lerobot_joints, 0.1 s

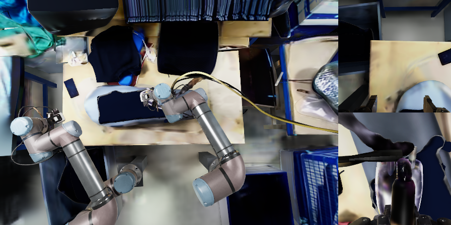R joints 114 -76 92 -112 -83 -43, 493 91 225, 6 16 -98, -93 38 0, 31. L joints 115 -96 92 -86 -90 118, 347 611 353, 1 0 -100, 100 -4 1, 70. Camera 297 28 1543, 7 -1 -100, -6 -100 0
{"right_j1.pos": 113.8, "right_j2.pos": -76.2, "right_j3.pos": 91.5, "right_j4.pos": -111.9, "right_j5.pos": -83.4, "right_j6.pos": -43.0, "right_grip.pos": 36, "left_j1.pos": 114.8, "left_j2.pos": -96.4, "left_j3.pos": 92.4, "left_j4.pos": -86.4, "left_j5.pos": -89.7, "left_j6.pos": 117.7, "left_grip.pos": 80}

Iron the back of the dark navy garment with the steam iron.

{"right_j1.pos": 115.9, "right_j2.pos": -74.0, "right_j3.pos": 89.0, "right_j4.pos": -111.6, "right_j5.pos": -83.7, "right_j6.pos": -41.0, "right_grip.pos": 0, "left_j1.pos": 114.8, "left_j2.pos": -96.4, "left_j3.pos": 92.4, "left_j4.pos": -86.4, "left_j5.pos": -89.7, "left_j6.pos": 117.7, "left_grip.pos": 80}
